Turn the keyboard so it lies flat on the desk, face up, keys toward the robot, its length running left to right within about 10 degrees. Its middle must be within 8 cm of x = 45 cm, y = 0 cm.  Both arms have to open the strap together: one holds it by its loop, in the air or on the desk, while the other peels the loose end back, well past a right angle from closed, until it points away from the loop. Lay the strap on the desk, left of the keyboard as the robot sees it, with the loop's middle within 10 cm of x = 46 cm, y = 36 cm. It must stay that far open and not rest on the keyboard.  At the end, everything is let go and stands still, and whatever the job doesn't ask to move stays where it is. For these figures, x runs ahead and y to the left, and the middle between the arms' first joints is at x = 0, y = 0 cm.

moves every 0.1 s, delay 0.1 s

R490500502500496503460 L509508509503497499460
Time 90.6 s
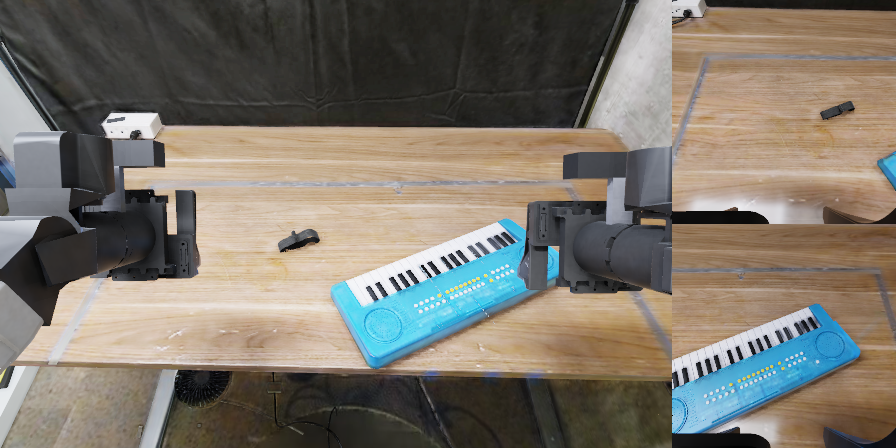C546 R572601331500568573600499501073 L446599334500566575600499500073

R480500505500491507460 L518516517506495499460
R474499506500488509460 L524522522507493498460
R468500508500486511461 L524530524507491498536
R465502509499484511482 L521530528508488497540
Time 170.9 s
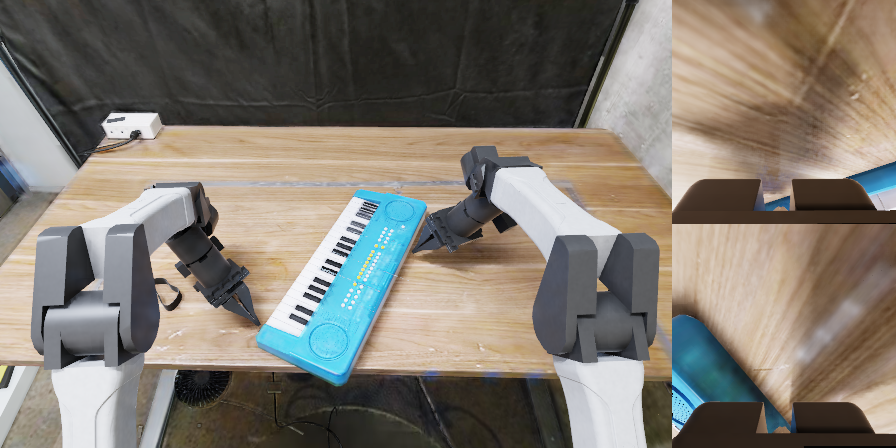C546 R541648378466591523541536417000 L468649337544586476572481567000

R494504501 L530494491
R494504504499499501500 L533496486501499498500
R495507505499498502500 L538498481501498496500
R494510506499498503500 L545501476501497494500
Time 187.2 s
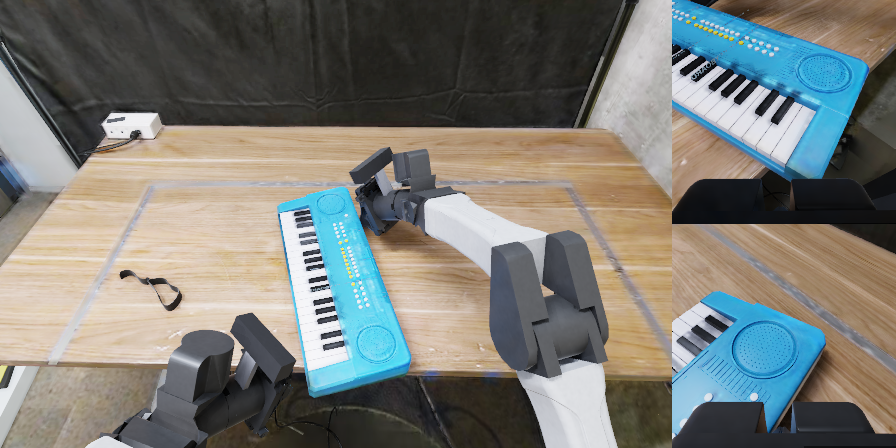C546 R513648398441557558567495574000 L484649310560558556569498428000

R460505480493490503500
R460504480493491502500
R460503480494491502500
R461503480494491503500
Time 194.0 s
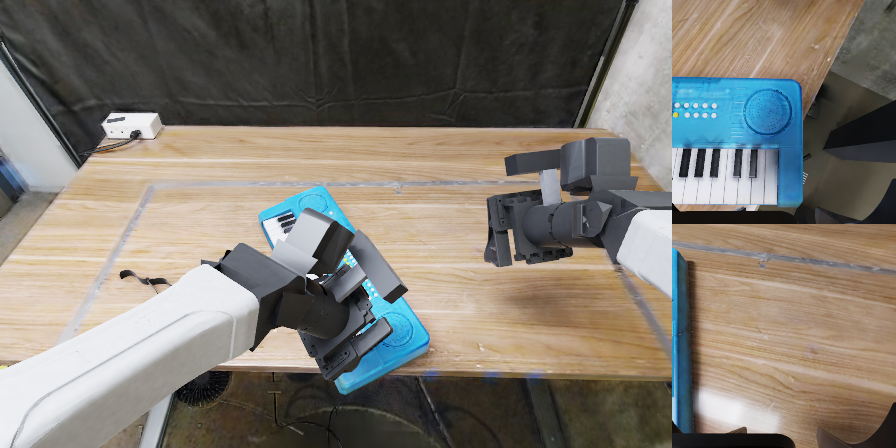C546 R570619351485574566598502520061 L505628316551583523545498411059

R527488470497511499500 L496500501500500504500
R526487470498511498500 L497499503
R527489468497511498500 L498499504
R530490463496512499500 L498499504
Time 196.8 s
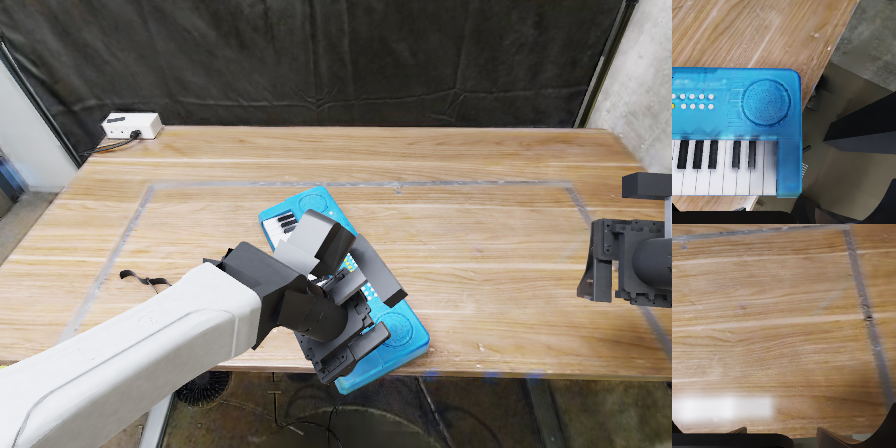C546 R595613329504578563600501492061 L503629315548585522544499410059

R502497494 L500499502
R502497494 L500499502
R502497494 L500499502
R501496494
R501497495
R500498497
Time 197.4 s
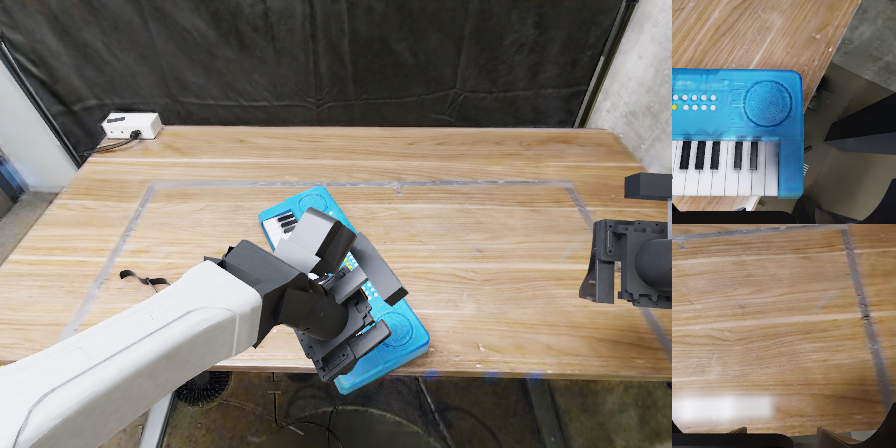C546 R595612329505578563600500491061 L503628316547585523545499410059

hold
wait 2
L506513501
L511523502
L511524502
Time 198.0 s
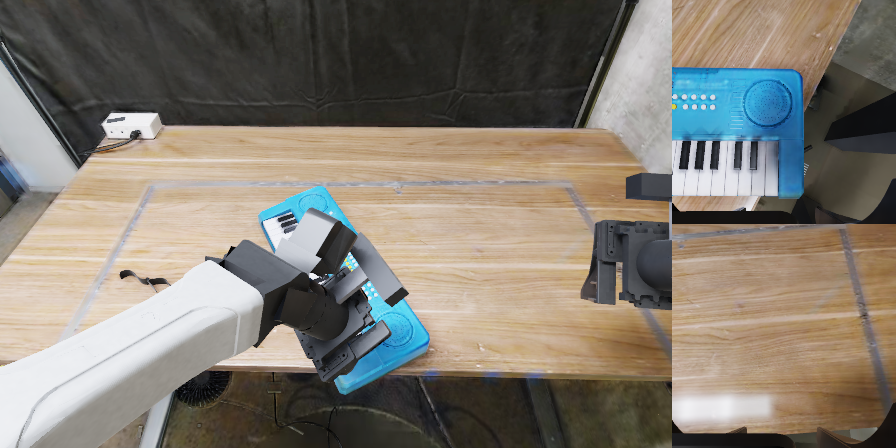C546 R595612328506578562600500491061 L504629316547585523544499410059

L509528500
L506526500
L505524501
L505522501
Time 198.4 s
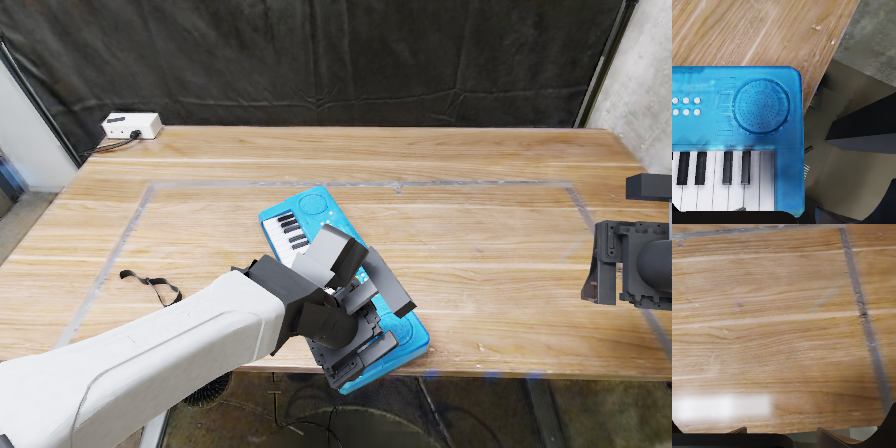C546 R595612328506578562600500491061 L506636316547586522543499410059

L504518500
L504515499
L503514499
L501515498
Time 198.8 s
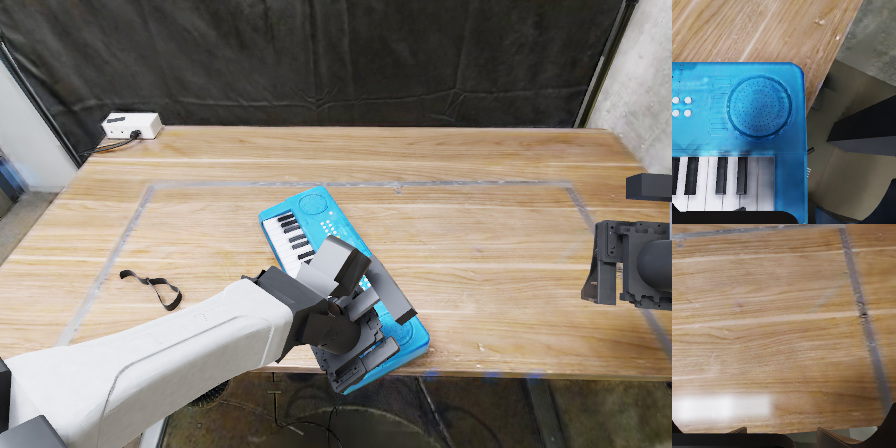C546 R595612328506578562600500491061 L507641317547585522543500410059

L500516497
L499515496
L500514497
L500511497499499499460
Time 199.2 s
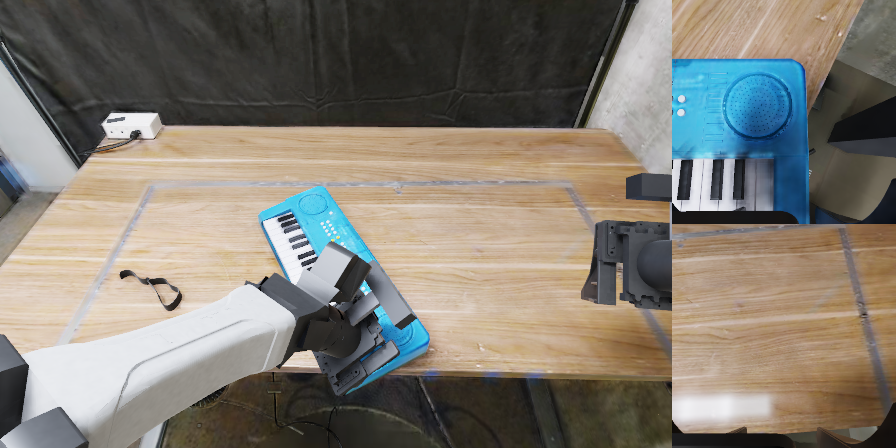C546 R595612328506578562600500491061 L508643317547585523543500410059

L500509497499499499460
L499509497499499499460
L496507501501499500474
L497507500501499500475
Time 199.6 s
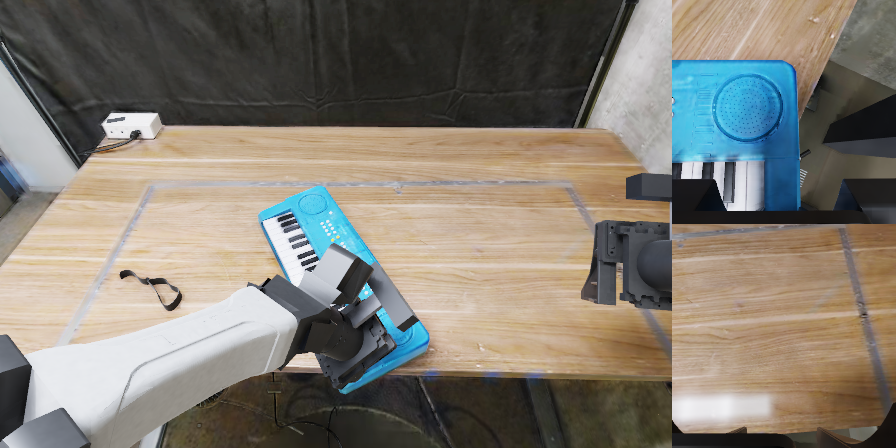C546 R595612328506578562600500491061 L509643315548585521542498410026

L497507500501499500475
L497507500
L497507500
L497507500
L497507500
L497507500
L497507499
L497507499
L497507499
L497507499
L498497500
L499486500
L506482501500497501490
L513478503500495501490
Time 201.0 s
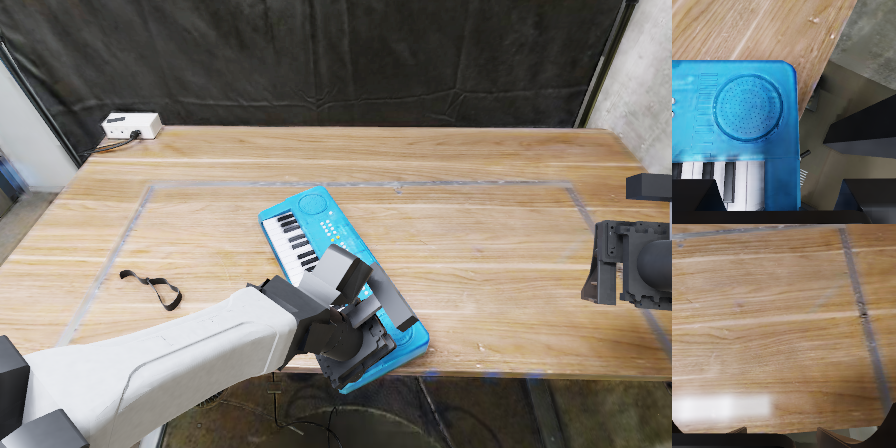C546 R595612328506578562600500491061 L509643315548585520542498410026

L526479509501490500490
L538483513503487499490
L532486513504488498490
L534487516504487498490
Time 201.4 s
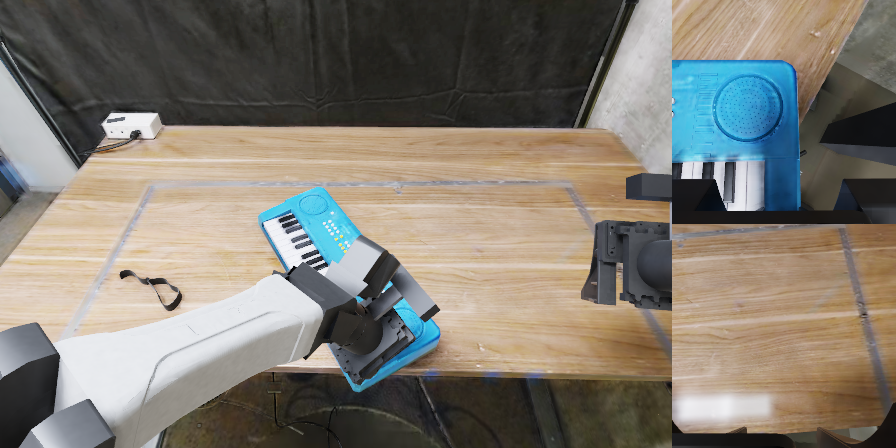C546 R595612328506578562600500491061 L515641316544587521548497413026

L538486520504486497490
L533485519505488497490
L534486522505486497490
L535486524505486497490
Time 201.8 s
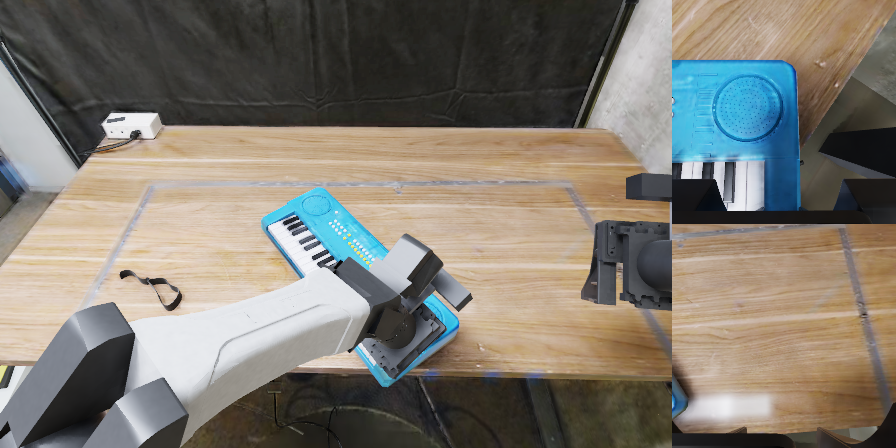C546 R595612328506578562600500491061 L525641318541588525556497417026

L531485523505487497490
L532486525506486497490
L532486526506486498490
L527485525506488498490
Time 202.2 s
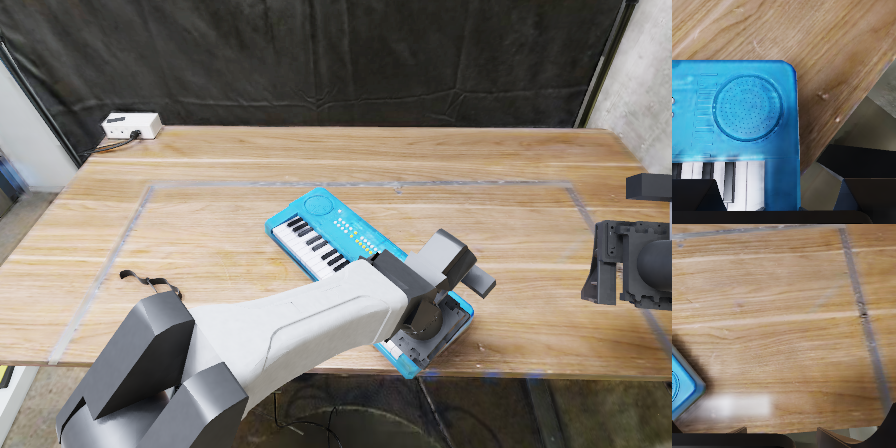C546 R595612328506578562600500491061 L535641322539588529564497423026

L529486528506486498490
L529486529506486499490
L524485526506488499490
L524486529506487499490
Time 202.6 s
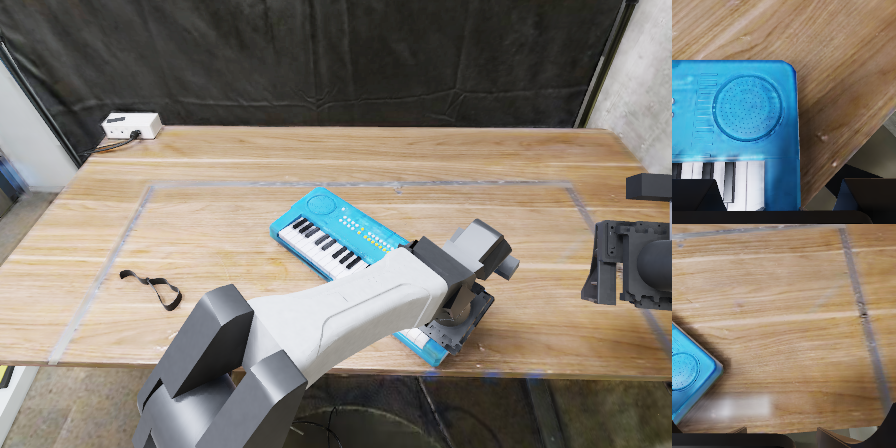C546 R595612328506578562600500491061 L545641327536587533572497431026

L524486529506486501490
L520485527506488500490
L516487526508488500490
L511488522508490500490
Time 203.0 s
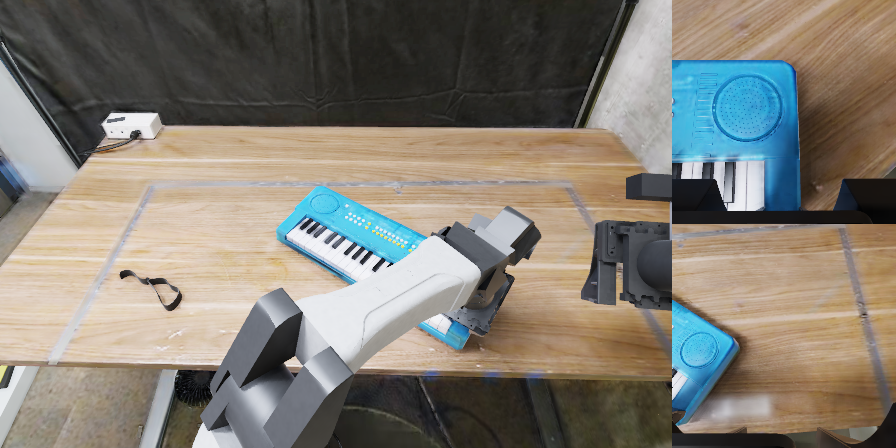C546 R595612328506578562600500491061 L554641334533587537578496438026

L511492522510490499490
L509498522511490498490
L503501517510493499490
L501503516509494499490
